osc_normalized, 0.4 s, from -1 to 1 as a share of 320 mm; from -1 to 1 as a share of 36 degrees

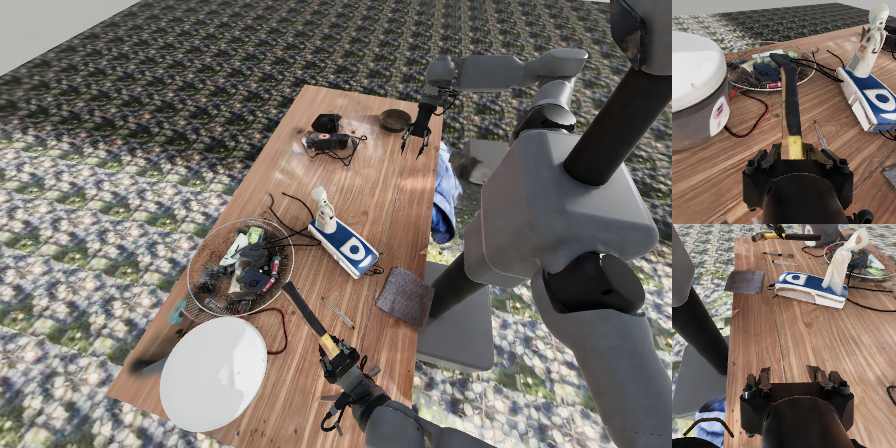R 279 -340 149, 12 63 -77, 98 -18 1, 55. L 421 353 86, 56 -48 -67, -60 -80 7, 32. Camera 369 441 824, 13 -52 -84, -97 -25 0

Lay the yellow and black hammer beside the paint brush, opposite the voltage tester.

[0.000, 0.000, 0.000, 0.000, 0.000, 0.000, -0.28, -0.242, 0.398, -0.182, 0.179, 0.123, 0.449, 1.00]
